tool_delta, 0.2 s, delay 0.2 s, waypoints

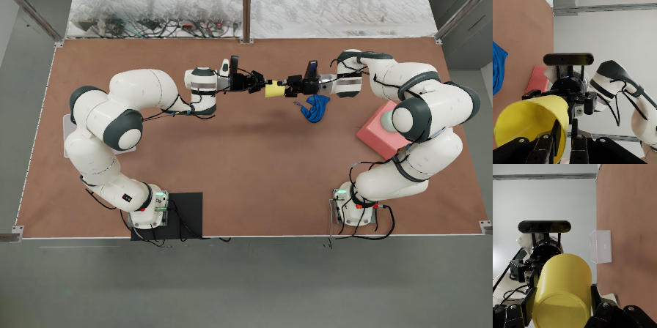R 147 947 619, -100 4 -4, 4 100 -1, 63. L 103 912 618, 99 10 3, 10 -99 1, 16. Camera 1238, 0 96 27, 100 0 0

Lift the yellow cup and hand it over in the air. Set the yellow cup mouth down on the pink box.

R503500500500501498460 L500499499500501501517
